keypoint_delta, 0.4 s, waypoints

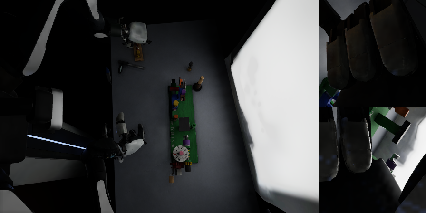R -126 789 172, 24 13 96, -62 -74 26, 90, tips 27 132 70, 31 13 79, 22 72 5, 35 72 -11, 50 70 -24. L -116 837 604, 4 96 -26, 99 0 14, 39, tips 36 -104 73, 37 -39 75, 19 -71 12, 34 -70 -2, 41 -78 -26. Camera 866, 0 96 29, 100 0 0

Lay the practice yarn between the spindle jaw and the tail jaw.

R499498502502505499498498502t500500500i500500500 L500500499460502496538501507t502515496i499487495
